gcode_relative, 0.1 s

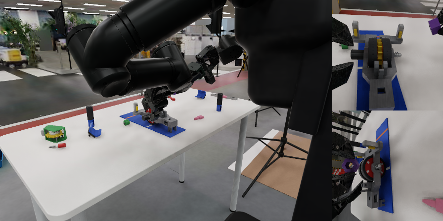R 432 -103 143, 23 77 -60, -97 22 -9, 27. L 429 72 78, 69 -30 -66, -69 4 -73, 33. Camera -232 644 403, 65 -68 -34, -72 -70 0

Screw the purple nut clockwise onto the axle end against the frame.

T1 G91 G1 X-4.3 Y4.1 Z-4.9 A-0.3 B-2.3 C1.5 S0.0
T2 G91 G1 X0.0 Y0.0 Z0.0 A0.0 B0.0 C0.0 S34.4
